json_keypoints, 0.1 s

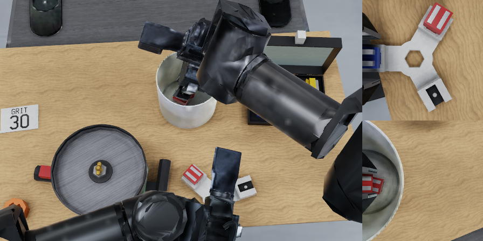R 538 -46 84, 8 30 -95, 96 -27 0, 28. L 250 -85 40, 16 -5 -99, -27 -96 1, 57. Camera 121 -14 895, 39 -3 -92, -7 -100 0
{"right": {"points": [528.9, -82.3, 197.9, 515.6, -40.0, 83.9, 561.4, -52.7, 83.8]}, "left": {"points": [231.0, -78.4, 158.8, 239.5, -121.7, 40.7, 260.4, -47.4, 40.2]}}

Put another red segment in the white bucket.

{"right": {"points": [527.9, -79.8, 187.4, 527.7, -41.2, 73.3, 547.0, -46.6, 73.2]}, "left": {"points": [231.7, -77.9, 151.6, 240.5, -120.9, 33.4, 261.5, -46.2, 33.2]}}
